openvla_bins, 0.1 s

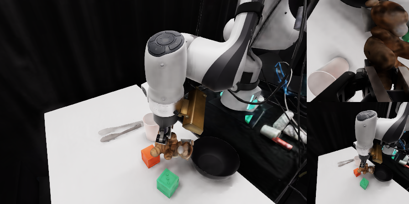R 42 120 539, 5 68 73, -27 71 -65, 25. Camera 556, -3 -82 -57

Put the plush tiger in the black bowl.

140 127 129 128 138 135 1
